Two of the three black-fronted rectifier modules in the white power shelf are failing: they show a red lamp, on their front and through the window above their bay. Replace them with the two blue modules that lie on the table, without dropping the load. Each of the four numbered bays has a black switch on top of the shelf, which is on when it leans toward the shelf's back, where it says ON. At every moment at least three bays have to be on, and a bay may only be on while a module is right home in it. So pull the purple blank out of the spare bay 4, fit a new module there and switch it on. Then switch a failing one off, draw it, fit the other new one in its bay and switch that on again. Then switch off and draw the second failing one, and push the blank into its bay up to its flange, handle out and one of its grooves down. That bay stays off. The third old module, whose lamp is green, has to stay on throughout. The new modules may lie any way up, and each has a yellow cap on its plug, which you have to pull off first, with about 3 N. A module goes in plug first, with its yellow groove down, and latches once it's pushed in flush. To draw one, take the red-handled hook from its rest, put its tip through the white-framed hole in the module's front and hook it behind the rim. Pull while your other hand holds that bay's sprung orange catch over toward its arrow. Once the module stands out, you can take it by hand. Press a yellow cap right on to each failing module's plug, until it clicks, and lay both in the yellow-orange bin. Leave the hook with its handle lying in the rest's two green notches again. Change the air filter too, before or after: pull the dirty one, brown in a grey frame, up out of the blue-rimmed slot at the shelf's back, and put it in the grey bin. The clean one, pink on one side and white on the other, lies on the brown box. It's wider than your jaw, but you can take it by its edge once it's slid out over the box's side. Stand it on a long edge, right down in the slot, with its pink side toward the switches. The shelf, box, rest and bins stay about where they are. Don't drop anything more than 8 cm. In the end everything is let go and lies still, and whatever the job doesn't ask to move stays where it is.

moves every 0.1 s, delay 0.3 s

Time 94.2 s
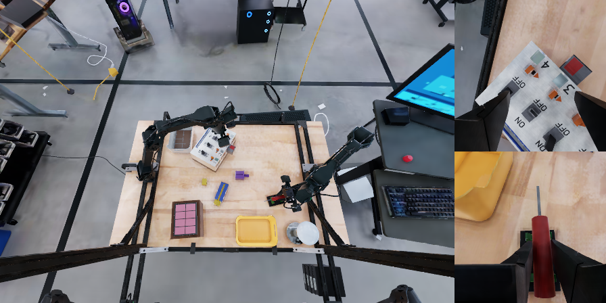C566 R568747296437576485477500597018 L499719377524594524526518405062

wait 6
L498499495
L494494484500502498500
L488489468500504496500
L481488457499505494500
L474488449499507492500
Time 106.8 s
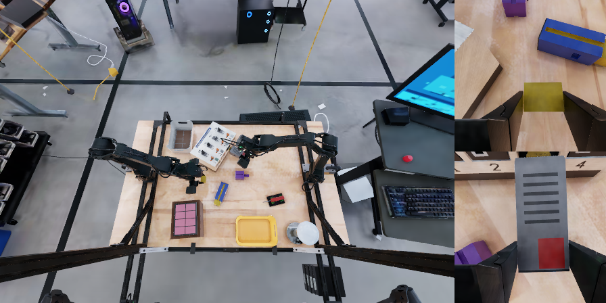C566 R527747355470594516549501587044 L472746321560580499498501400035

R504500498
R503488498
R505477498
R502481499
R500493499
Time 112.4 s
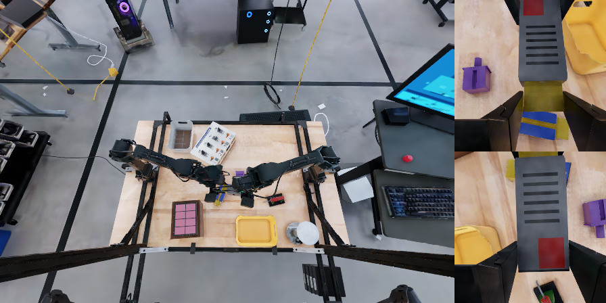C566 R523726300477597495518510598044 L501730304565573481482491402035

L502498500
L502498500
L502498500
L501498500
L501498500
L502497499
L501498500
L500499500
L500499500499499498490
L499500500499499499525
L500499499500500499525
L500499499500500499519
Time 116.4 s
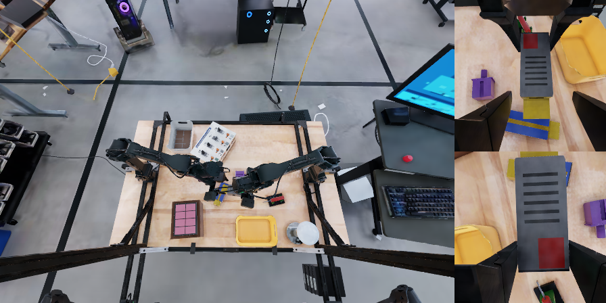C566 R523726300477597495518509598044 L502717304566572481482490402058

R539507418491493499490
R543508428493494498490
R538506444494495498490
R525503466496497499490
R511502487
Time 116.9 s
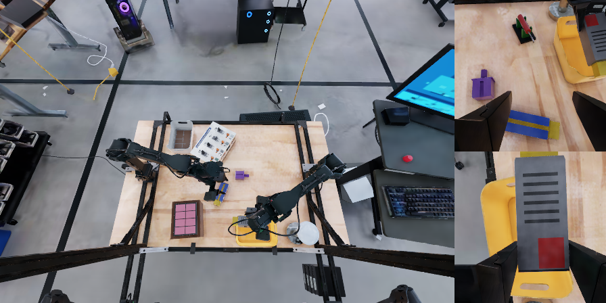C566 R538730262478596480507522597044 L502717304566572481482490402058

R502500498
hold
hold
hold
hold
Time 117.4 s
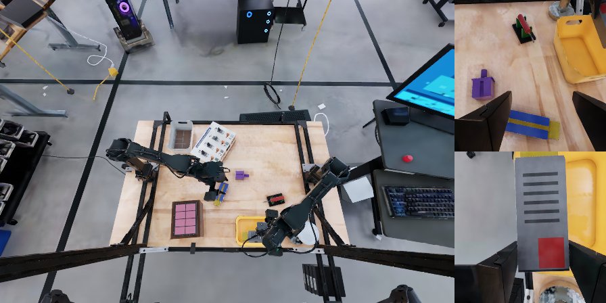C566 R547731250481595475504526597044 L502717304566572481482490402058

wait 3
L500501500499499501500
L500504499498497504500
L501507499496494506500
L500511499494491509500
L500515498492488512500
L499517498491485514500
L498520498491483516500
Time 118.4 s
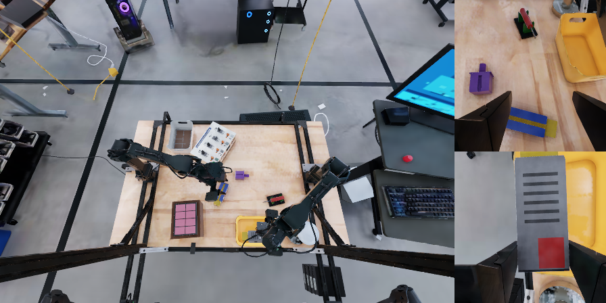C566 R547731250480595475504526596044 L502719303563575481488486402058

L498521497491481517500
L497521497491478518500
L496521497492476518500
L495523499494475519500
L493522499495475518500
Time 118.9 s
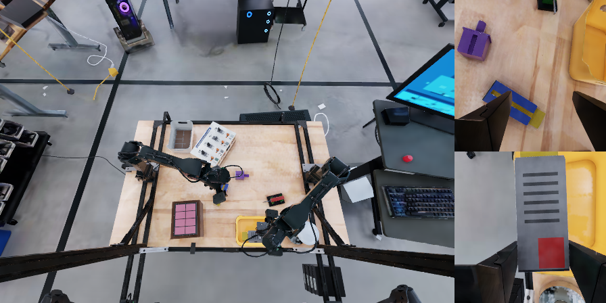C566 R547731250480595475504526596044 L501728302547587485522473406058

L492521500497475517500
L492520499498475517500
L492519500499476516500
L492515500500478514500
L492513500501480512500
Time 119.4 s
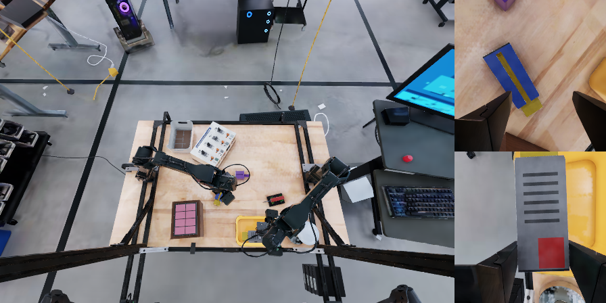C566 R547731250480595475504526596044 L498739302523597493566479428058

L493511499502483510500
L495509501502486508500
L496507501502490506500
L497504500501494503500
L499502500501497501500
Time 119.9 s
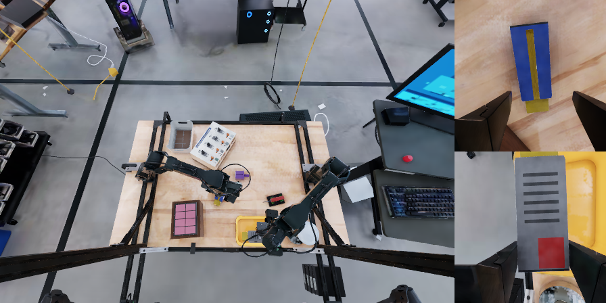C566 R547731250480595475504526596044 L494746302505600498588495454058

hold
hold
hold
hold
hold
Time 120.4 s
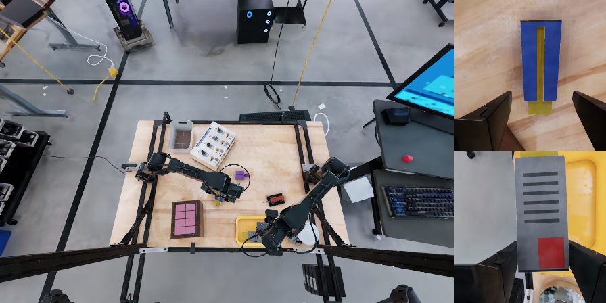C566 R547731250480595475504526596044 L493748302499600501592501462058

hold
R500506499 L500505500500500500514
R501512499 L500512500500500500514
R499514500 L500515501500500500509
R500514500 L499516500
R500515500 L500515500
R500514500 L500515500
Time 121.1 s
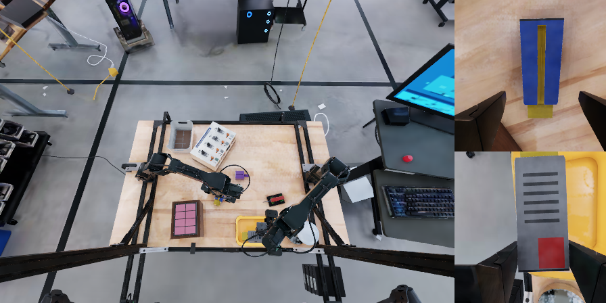C566 R547733250480595475504526597044 L493751302499600501592501462071

R499514500 L500515500
R499512500 L500512500
R500513499 L500508500
R499513499 L499504501
R500516500 L499503501
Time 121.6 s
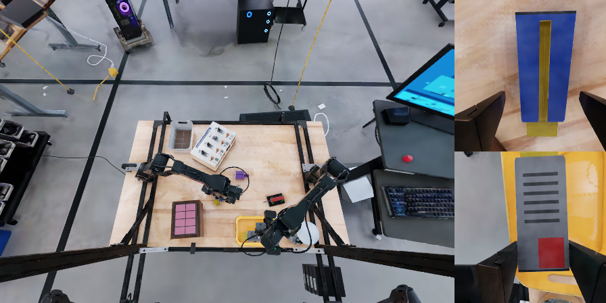C566 R547740250480595475504526597044 L493758302500600501593501462072

R500514499 L499503500
R500514499 L500503500
R499515500 L500503500
R500515499 L500503501
R500510500
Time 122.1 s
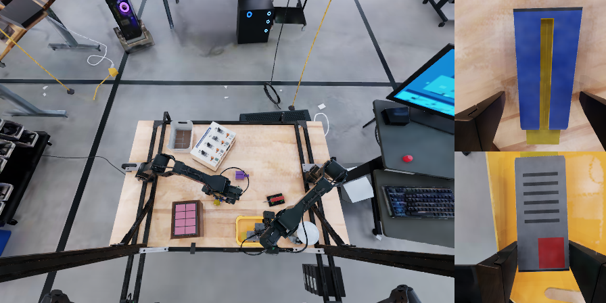C566 R547747250480595475504526597044 L493760302500600501593501462072

R500507500 L499501500500499500460
R500507499 L499500499500500500460
R499505500 L499494500500500500470
R500503500 L500489501500500500487
L501483500500500500487
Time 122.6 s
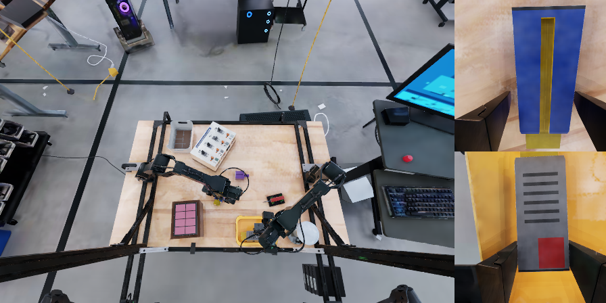C566 R547752250480595475504526597044 L493761302500600501593501462060

L500483500500500500487
L500483500
L500491500
R500500500500500500514 L501490500
R500500500500500500508 L501487500
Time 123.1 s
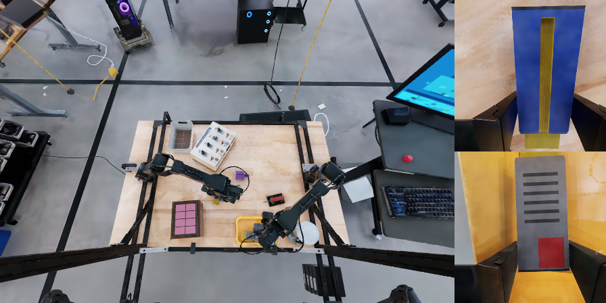C566 R547754250480595475504526597044 L493756302499600501593502462044

R500501500500500500505 L500483499
L500483500
L500484500
R500495500 L501490500
R500489500 L500495499
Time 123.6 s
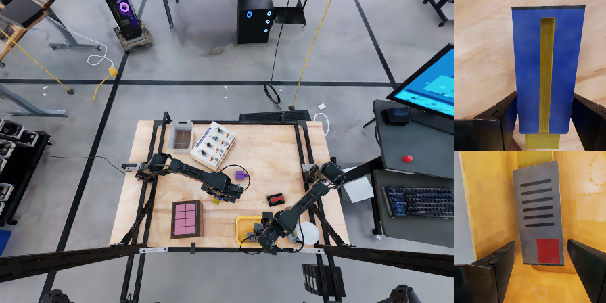C566 R547754250480595475504526596052 L493749302499600501593502462044

R500484500 L501499499
R500484500
R501484500
R501484500
R500485500
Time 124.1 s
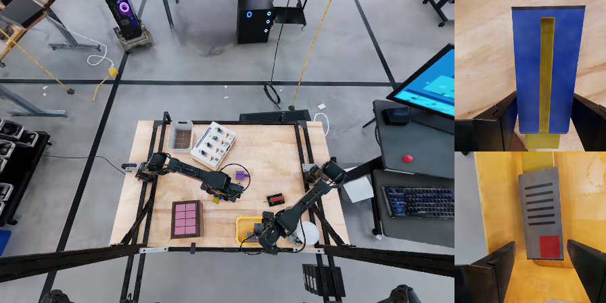C566 R547750250480595475504526596051 L493746302499600501593501462044

R500487500
R500488500500500500518
R500488500500500500518
R500490500500500500512
R500490500
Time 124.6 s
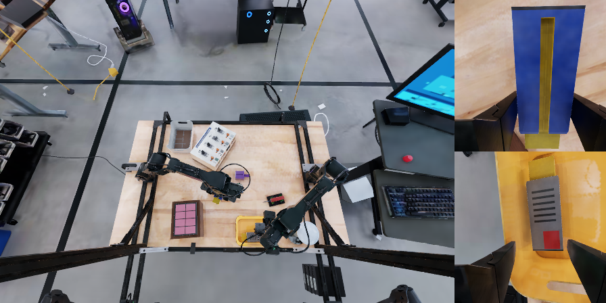C566 R547743250480595475504526596051 L493746302499600501593501462044

R501492500
R500491499
R500493500
R500494500
R500494500
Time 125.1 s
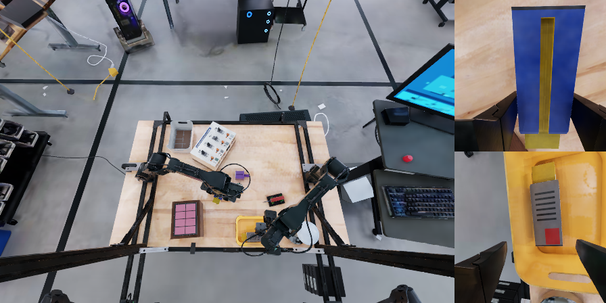C566 R547738250480595475504526597069 L493746302499600501593501462044

R500494500
R500495500
R500494500
R499495500
R500495500
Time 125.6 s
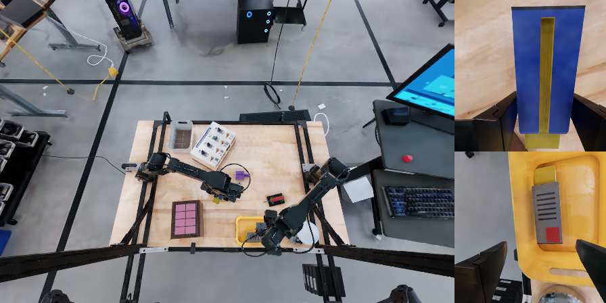C566 R547735250480595476504526597069 L493746302499600501593501462044

R499495500
R500495500
R500495500
R500494500
R499496501
